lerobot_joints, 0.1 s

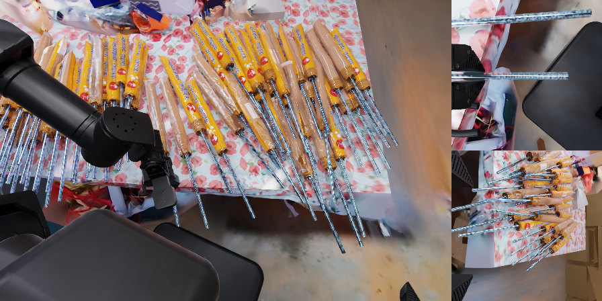R joints 26 -20 -76 -153 0 74 96, 261 -452 239, 74 31 -59, 38 -93 -1, 108. L joints 58 134 35 -146 15 37 -46, 246 168 20, -1 -1 -100, -65 76 0, 11. Camera 147 -73 753, 36 16 -92, 41 -91 0
{"right_j1.pos": 26.4, "right_j2.pos": -20.4, "right_j3.pos": -76.4, "right_j4.pos": -153.4, "right_j5.pos": 0.0, "right_j6.pos": 74.0, "right_j7.pos": 96.2, "right_grip.pos": 100, "left_j1.pos": 57.6, "left_j2.pos": 133.8, "left_j3.pos": 35.2, "left_j4.pos": -145.9, "left_j5.pos": 15.0, "left_j6.pos": 37.0, "left_j7.pos": -46.2, "left_grip.pos": 10}

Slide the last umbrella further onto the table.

{"right_j1.pos": 26.4, "right_j2.pos": -20.4, "right_j3.pos": -76.4, "right_j4.pos": -153.4, "right_j5.pos": 0.0, "right_j6.pos": 74.0, "right_j7.pos": 96.2, "right_grip.pos": 100, "left_j1.pos": 56.3, "left_j2.pos": 133.0, "left_j3.pos": 34.0, "left_j4.pos": -140.3, "left_j5.pos": 13.6, "left_j6.pos": 31.3, "left_j7.pos": -47.9, "left_grip.pos": 0}
